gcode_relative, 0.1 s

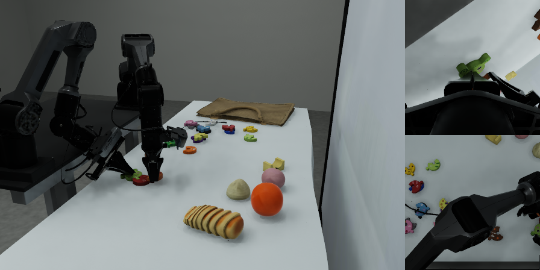R 184 -121 23, 75 22 -62, 21 81 55, 0. L 257 -113 28, 0 0 -100, -40 92 0, 59. Camera 627 -930 459, -25 91 -34, 96 27 0

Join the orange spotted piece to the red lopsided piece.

T2 G91 G1 X0.2 Y-0.8 Z0.0 A0.0 B0.0 C0.0 S18.7
